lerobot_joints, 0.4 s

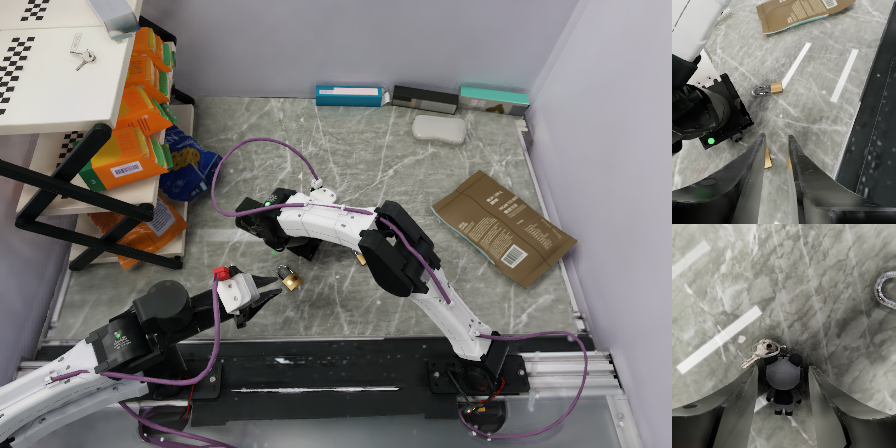R joints 58 138 112 -71 40 97, 305 33 21, 51 -41 -76, -61 -80 2, 43. L joints -62 14 17 -9 1 11, 117 93 203, 45 -89 -8, -88 -43 -19, 18. Camera -202 26 943, 51 -5 -86, -3 -100 4
{"right_j1.pos": 58.5, "right_j2.pos": 137.8, "right_j3.pos": 112.1, "right_j4.pos": -70.6, "right_j5.pos": 40.4, "right_j6.pos": 97.2, "right_grip.pos": 49, "left_j1.pos": -61.8, "left_j2.pos": 14.1, "left_j3.pos": 17.0, "left_j4.pos": -8.7, "left_j5.pos": 1.2, "left_j6.pos": 10.7, "left_grip.pos": 20}

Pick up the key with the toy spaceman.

{"right_j1.pos": 58.5, "right_j2.pos": 137.6, "right_j3.pos": 112.1, "right_j4.pos": -70.6, "right_j5.pos": 40.7, "right_j6.pos": 97.2, "right_grip.pos": 47, "left_j1.pos": -61.8, "left_j2.pos": 14.1, "left_j3.pos": 17.0, "left_j4.pos": -8.7, "left_j5.pos": 1.2, "left_j6.pos": 10.7, "left_grip.pos": 19}
